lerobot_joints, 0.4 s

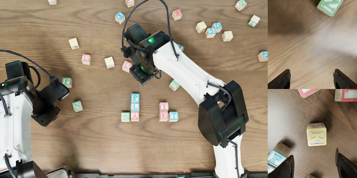R joints 34 124 105 -66 0 -6, 364 0 81, 6 4 -100, 65 -76 1, 49. L joints 19 81 56 -64 5 59, 225 314 104, 5 -6 -100, -65 -76 1, 51. Camera 35 63 900, 32 -3 -95, -1 -100 3
{"right_j1.pos": 34.4, "right_j2.pos": 124.1, "right_j3.pos": 104.5, "right_j4.pos": -65.7, "right_j5.pos": 0.1, "right_j6.pos": -5.8, "right_grip.pos": 48, "left_j1.pos": 18.7, "left_j2.pos": 81.0, "left_j3.pos": 56.4, "left_j4.pos": -64.0, "left_j5.pos": 4.6, "left_j6.pos": 59.3, "left_grip.pos": 50}

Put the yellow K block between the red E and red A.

{"right_j1.pos": 34.2, "right_j2.pos": 126.1, "right_j3.pos": 105.6, "right_j4.pos": -64.5, "right_j5.pos": -0.4, "right_j6.pos": -4.8, "right_grip.pos": 48, "left_j1.pos": 18.7, "left_j2.pos": 81.0, "left_j3.pos": 56.4, "left_j4.pos": -64.0, "left_j5.pos": 4.6, "left_j6.pos": 59.3, "left_grip.pos": 50}
